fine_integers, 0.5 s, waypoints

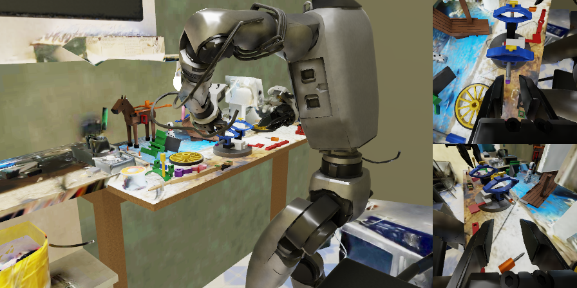R 208 -101 53, 32 90 -31, 94 -34 -1, 37. L 197 121 76, 20 -69 -69, -96 -28 0, 21. Camera -363 749 302, 64 -71 -29, -74 -67 0
20826,-10073,5285,-17204,-12032,-12450,3663,19705,12071,7639,20187,-15146,8575,2117

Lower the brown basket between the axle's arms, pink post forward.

20843,-10066,5298,-17203,-12034,-12449,3717,19949,12380,7887,20307,-15165,8681,2184
